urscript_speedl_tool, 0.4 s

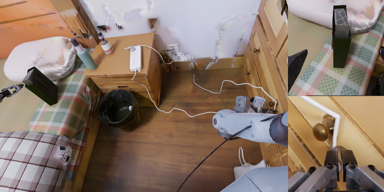R 412 790 352, 84 47 27, 51 -52 -69, 5. L -783 459 468, -29 53 80, 94 0 34, 101. Camera 1186, -21 81 55, 97 26 0

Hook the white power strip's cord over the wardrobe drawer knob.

speedl(in_tool([-0.015, -0.019, 0.014, 0.02, 0.16, 0.17]), a=5) # right
rq_move(255) # right
speedl(in_tool([0.000, 0.000, 0.000, 0.00, 0.00, 0.00]), a=5) # left
rq_move(1) # left
